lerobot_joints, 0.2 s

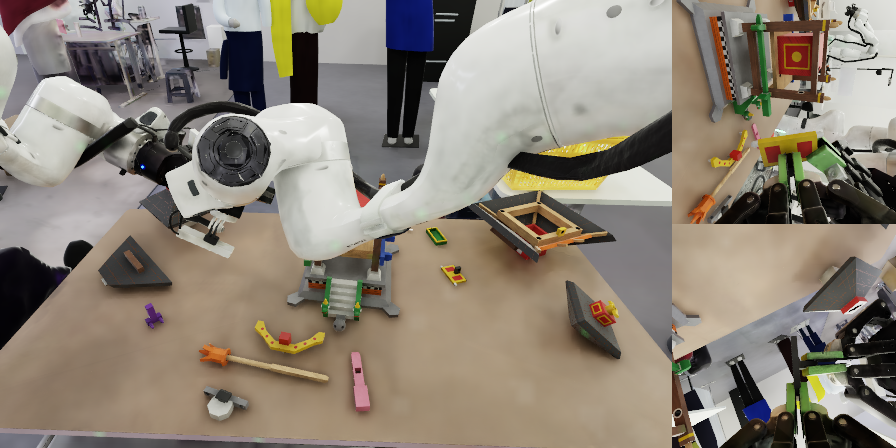R joints 44 20 13 -98 -74 144 -57, 495 209 236, 79 26 -56, -1 91 40, 6. L joints -22 11 32 -115 -63 82 35, 499 239 214, -22 -90 -37, 6 -39 92, 8. Camera -101 18 577, 82 1 -57, 3 -100 2
{"right_j1.pos": 44.1, "right_j2.pos": 20.0, "right_j3.pos": 13.2, "right_j4.pos": -98.3, "right_j5.pos": -74.5, "right_j6.pos": 144.2, "right_j7.pos": -56.9, "right_grip.pos": 7, "left_j1.pos": -22.4, "left_j2.pos": 10.6, "left_j3.pos": 32.1, "left_j4.pos": -115.5, "left_j5.pos": -63.4, "left_j6.pos": 82.2, "left_j7.pos": 35.0, "left_grip.pos": 9}

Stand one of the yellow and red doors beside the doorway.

{"right_j1.pos": 44.1, "right_j2.pos": 20.1, "right_j3.pos": 13.3, "right_j4.pos": -98.3, "right_j5.pos": -74.5, "right_j6.pos": 144.2, "right_j7.pos": -56.9, "right_grip.pos": 0, "left_j1.pos": -22.4, "left_j2.pos": 10.6, "left_j3.pos": 32.1, "left_j4.pos": -115.5, "left_j5.pos": -63.4, "left_j6.pos": 82.2, "left_j7.pos": 35.0, "left_grip.pos": 3}
